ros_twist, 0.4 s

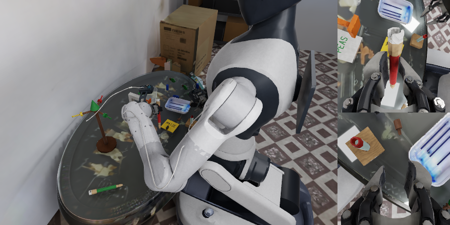R 263 -224 73, 42 41 -81, 81 -58 12, 32. L 379 10 215, 6 -81 -58, -92 -27 29, 15. Camera -47 700 958, 34 -64 -69, -89 -47 0

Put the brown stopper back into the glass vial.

right_twist: {linear: {x: 0.049, y: 0.024, z: 0.000}, angular: {x: -0.54, y: 0.37, z: 0.15}}
right_gripper: {position: 0.032}
left_twist: {linear: {x: 0.000, y: 0.000, z: 0.000}, angular: {x: 0.00, y: 0.00, z: 0.00}}
left_gripper: {position: 0.000}
